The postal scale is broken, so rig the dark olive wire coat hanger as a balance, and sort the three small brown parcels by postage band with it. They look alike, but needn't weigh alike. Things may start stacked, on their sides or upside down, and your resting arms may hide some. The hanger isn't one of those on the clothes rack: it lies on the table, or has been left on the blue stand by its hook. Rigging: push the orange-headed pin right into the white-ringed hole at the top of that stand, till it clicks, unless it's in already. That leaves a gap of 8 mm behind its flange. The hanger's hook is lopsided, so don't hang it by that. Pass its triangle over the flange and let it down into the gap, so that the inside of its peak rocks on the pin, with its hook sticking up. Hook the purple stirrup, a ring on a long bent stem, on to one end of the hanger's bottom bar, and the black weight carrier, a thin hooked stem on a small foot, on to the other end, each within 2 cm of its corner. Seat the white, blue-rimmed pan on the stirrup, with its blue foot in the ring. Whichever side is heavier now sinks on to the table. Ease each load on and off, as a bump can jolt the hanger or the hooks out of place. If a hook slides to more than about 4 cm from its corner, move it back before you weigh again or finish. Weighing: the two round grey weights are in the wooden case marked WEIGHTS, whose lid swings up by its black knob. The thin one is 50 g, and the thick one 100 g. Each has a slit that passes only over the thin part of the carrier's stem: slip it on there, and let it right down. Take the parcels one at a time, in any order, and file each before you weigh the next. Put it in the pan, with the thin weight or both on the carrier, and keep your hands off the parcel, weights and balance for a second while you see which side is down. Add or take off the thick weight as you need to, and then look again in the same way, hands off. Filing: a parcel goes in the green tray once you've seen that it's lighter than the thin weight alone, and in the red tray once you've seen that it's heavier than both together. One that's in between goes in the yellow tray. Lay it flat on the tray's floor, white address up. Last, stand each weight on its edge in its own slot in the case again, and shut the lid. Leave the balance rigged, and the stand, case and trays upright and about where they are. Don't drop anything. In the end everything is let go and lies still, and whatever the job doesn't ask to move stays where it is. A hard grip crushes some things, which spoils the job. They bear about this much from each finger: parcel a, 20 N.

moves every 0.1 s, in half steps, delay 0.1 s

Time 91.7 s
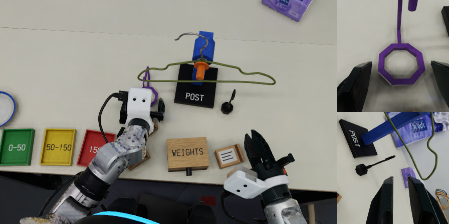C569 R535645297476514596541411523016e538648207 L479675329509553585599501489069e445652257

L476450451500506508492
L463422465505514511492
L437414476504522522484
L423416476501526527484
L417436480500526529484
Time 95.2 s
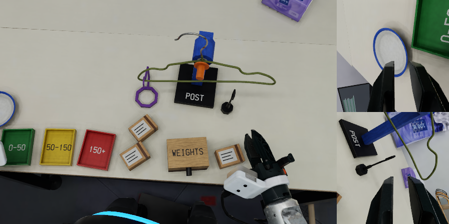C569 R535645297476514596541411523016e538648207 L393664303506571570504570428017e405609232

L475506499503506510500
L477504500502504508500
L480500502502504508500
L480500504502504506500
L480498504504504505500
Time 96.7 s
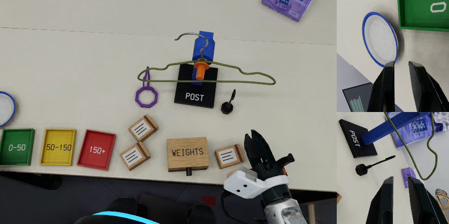C569 R535645297476514596541411523016e538648207 L386668302504572569493569428017e404611236

hold
hold
hold
L502510514
L503520524
L500528523
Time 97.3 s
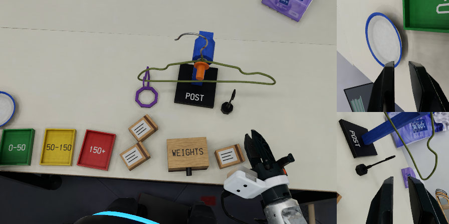C569 R535645297476514596541411523016e538648207 L387667304505570571494571430017e405612237

L496532507492498502500
L495528504493500504500
L497524503493500504500
L497522503495500504500
L497522503
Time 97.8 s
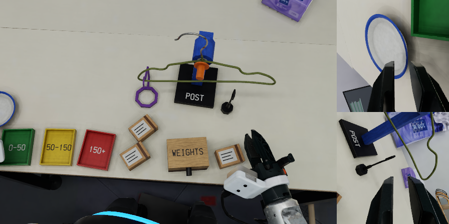C569 R535645297476514596541411523016e538648207 L387671309505570571495571430017e405616241

L497522503
L498522501
L499518496
L498512494
L500508494496502501494
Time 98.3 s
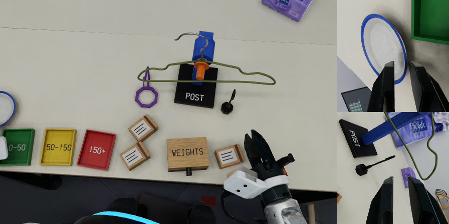C569 R535645297476514596541411523016e538648207 L387673311504571571495571430017e406618244

L501506496496502501494
L501506496496502501492
L501506498498502501493
L499504498498502501495
hold
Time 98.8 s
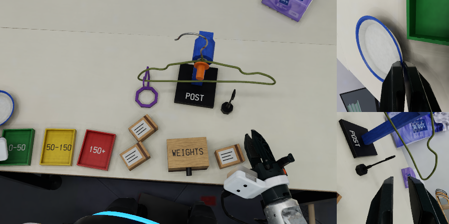C569 R535645297476514596541411523016e538648207 L386674310504571570494570429003e406618244

hold
hold
L500500500501500502504
hold
hold
hold
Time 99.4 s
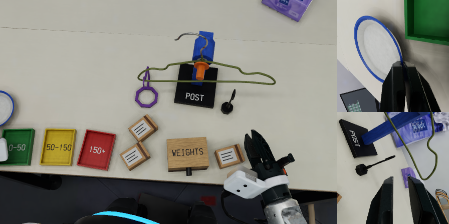C569 R535645297476514596541411523016e538648207 L386675310504572570494570429002e405618244

hold
L502472501
L507446502499502498500
L539446512501510496500
L571460523504518493500
L590478522502524493500
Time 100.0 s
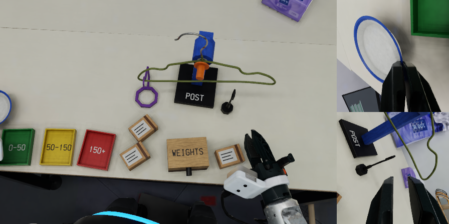C569 R535645297476514596541411523016e538648207 L389669309506574567490567426002e404613242

L591484520499524496500
L588488518499524496500
L590492516497526497500
L563494511499518496500
L565498508497518497500
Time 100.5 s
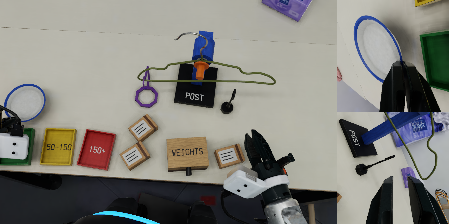C569 R535645297476514596541411523016e538648207 L408667312520576562477565428002e404609242

L571498509497518497500
L588498510495524497500
L564498507497516497500
L564500505495518497500e502510514
L570500505495518497500e504512520
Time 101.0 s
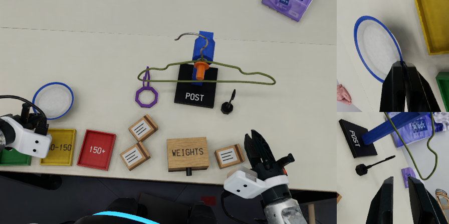C569 R535645297476514596541411523016e538648207 L421667313528577557466563430002e404608246

L587500506495524497500
L560506499494518500500
L560506499494518500500
L569506501492520500500
L586502502492526500500
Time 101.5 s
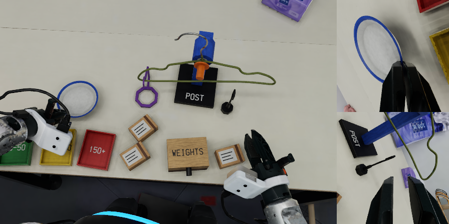C569 R535645297476514596541411523016e538648207 L437666315537579550456562435002e405611251

L562508497492518500500
L559512494490518503500
L568508497492520502500
L587502504494526502500
L560506498494520502500
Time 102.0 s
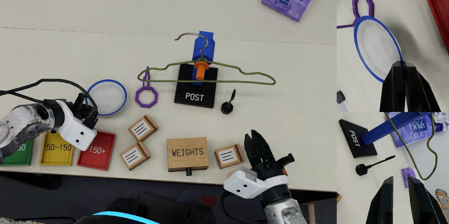C569 R535645297476514596541411523016e538648207 L452666317544581540446559440002e408617258

L552508502495516504500
L548508507497512503500
L558502513498512501500
L542504509499508502500
L534502511
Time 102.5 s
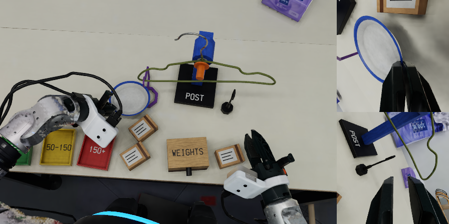C569 R535645297476514596541411523016e538648207 L464667318547582532439556444002e413624265

L529502513
L527498513
L522498512
L522496512
L522496512
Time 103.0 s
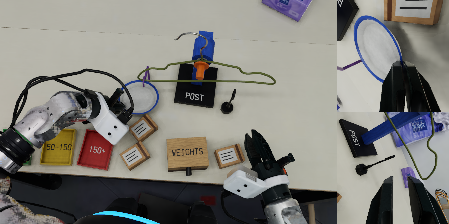C569 R535645297476514596541411523016e538648207 L469669319546583531438555444002e417627268

L524494512
L520494511
L515492510
L510490507
L512488505
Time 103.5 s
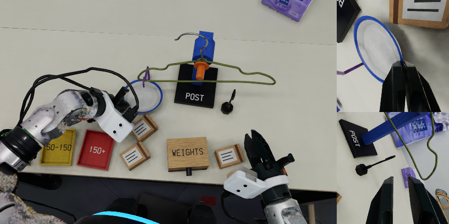C569 R535645297476514596541411523016e538648207 L471670321545584531438554443002e419628270

L512488505503504497500
L512488505505504496500
L509490504
L507494502
L504496501
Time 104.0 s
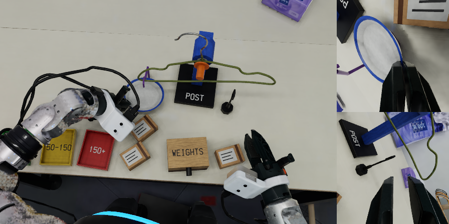C569 R535645297476514596541411523016e538648207 L472669321546583531438556445002e419628270

L502496501
hold
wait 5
L502498501498496501500
L504496501496494499500
L504506501496496499500
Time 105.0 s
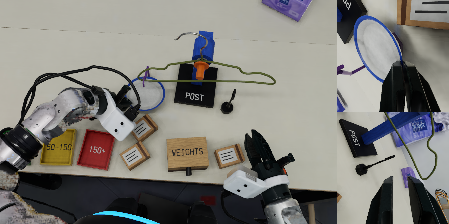C569 R535645297476514596541411523016e538648207 L472668322547582532438556445002e419628271

L502516499
L502522499
L500526500
L499522504500500500500
L499516511
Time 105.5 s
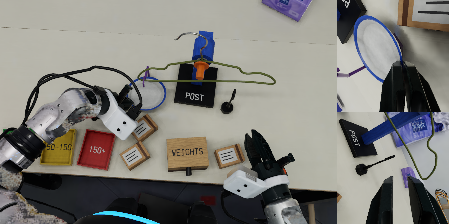C569 R535645297476514596541411523016e538648207 L473670322547582532439557444002e420629271

L499512513502498501500
L499512504511498501500
L498516494519500501500
L499516490525500499500
L501506496516500499500
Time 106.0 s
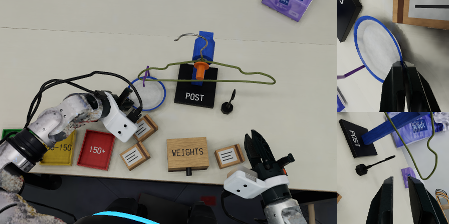C569 R535645297476514596541411523016e538648207 L473673323547579538440561448002e420630270

L500500500508500500500
L500500500502500499514
L499502498500500500514
L499502498500500500510
L497504497
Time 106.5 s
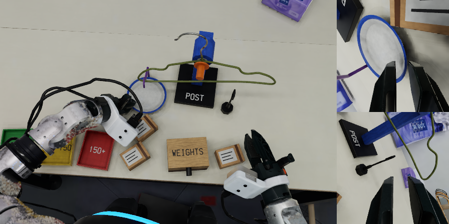C569 R535645297476514596541411523016e538648207 L473673323548577542440564452015e419631268

L497504497
hold
hold
hold
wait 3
R504476484496498514516 L487478489
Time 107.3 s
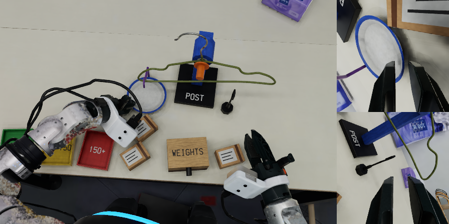C569 R535645297476514596541411523016e538648207 L473674323548577542440564452015e418630267

R505450467492496529516 L473458479
R506428457491494542509 L458426468
R506424457492494546500 L455406467
R504446472493496540500 L456404471
R501468483493500533500 L466410476500500492500
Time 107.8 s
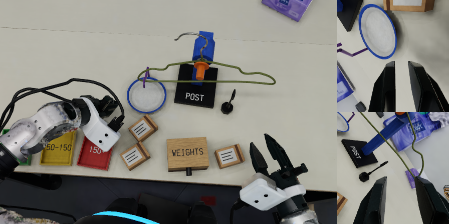C569 R536636291472514595556422528031e540646204 L464665318545578543438562451015e412623263

R500484492491502527500 L472416481500500492500
R499488496495500520500 L480436489502500493500
R498504507493504525500 L496458499504500493500
R495518518490508532500 L506476507504500493500
R491540536486514537500 L502490506
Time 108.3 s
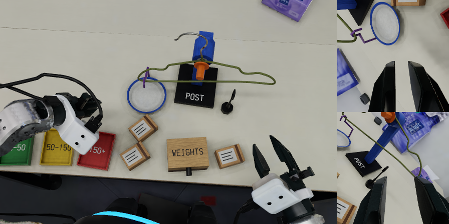C569 R537632289470513595570436531031e540647205 L457651314546578542439563452015e407609257

R488554545484516538500
R490568551481518537500 L496502501
R490574553479518535500 L496502501
R488572553481516535500 L496502501
R488574553481518535500
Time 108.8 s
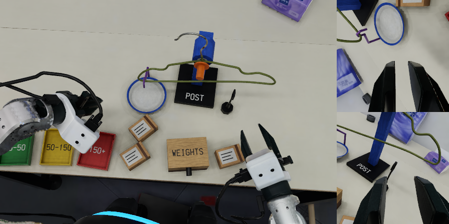C569 R535643299479515596590464526031e533651212 L458650314548577543440564452015e407609257

R491550534486512523500
R492546529487510520500
R492540529489508520500
R489542534490510522500
R490528522492504515500
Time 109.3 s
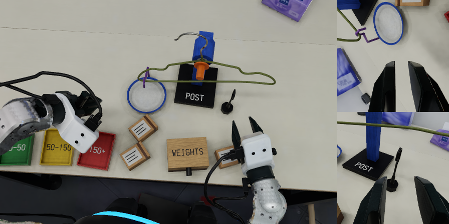C569 R534654307486522597597484518031e528653219 L458650314548577542440564452015e407608257

R490524517493504512500
R490520517495502512500
R489518520497504511500
R488514518497502511500
R490510515498502509500
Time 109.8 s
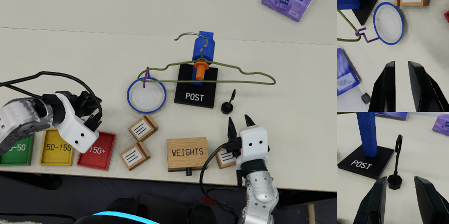C569 R533659310488525596599493514031e526654222 L458650314548577542440564452015e407608257

R488510516498500509500
R489510513498502509500
R490508515498502509500
R489502512500500506500
R490498509
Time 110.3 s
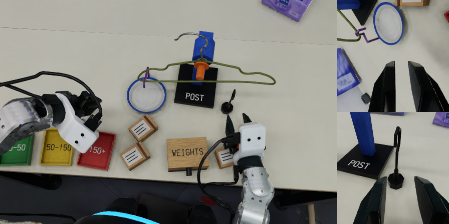C569 R533662312490527596599498511031e524654225 L458650314548577542440564452015e407608257

R489496505
R489496505
R489494505
R489494505
R491494505
R492496502
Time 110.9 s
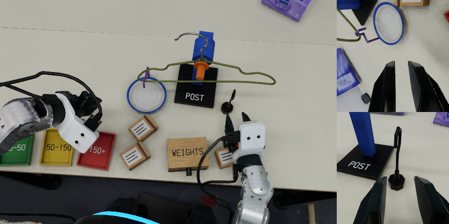C569 R532662313490528596599499511031e524654225 L458650314548577542440564452015e407608257

R496498501
hold
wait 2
R504500505500484500500
R505502511500468500500
R506506521500470500500
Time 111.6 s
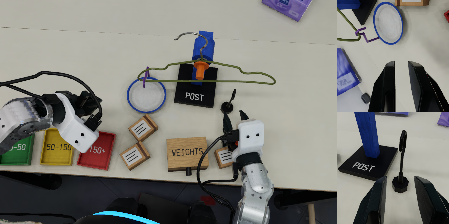C569 R531662314487527595599500514031e525654226 L458650314548577542440564452015e407608257

R501512527499482502500
R497512526499490504500
R502510516
R503508512
R504506513
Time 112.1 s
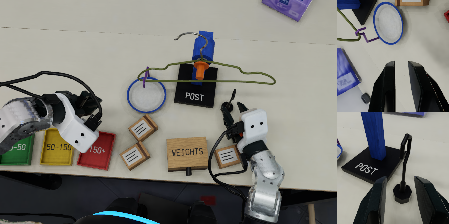C569 R530663319471527592595501530031e531652232 L458650314548577542440564452015e407608257

R501504516
R499506517
R498506515
R500506515
R502504508
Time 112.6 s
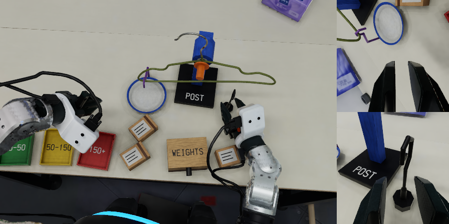C569 R530664322471526592595502530031e531652235 L458650314548577542440564452015e407608257

R503502503
R504500501501500498492
R504500501501500498492
R504500501501500498484
R506500500499502498485
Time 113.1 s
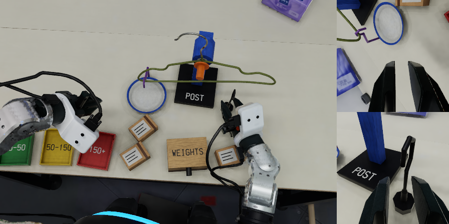C569 R529665323470526592595502530022e531652236 L458650314548577542440564452015e407608257

R506500500499502498487
R504500501499500498491
R501496502501500498493
hold
hold
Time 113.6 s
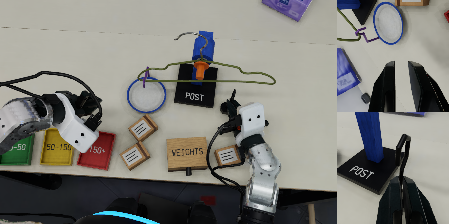C569 R530665323471527592595501530004e531652236 L458650314548577542440564452015e407608257

hold
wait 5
R502474499
R506448498
R533456484
R561480472496502501497
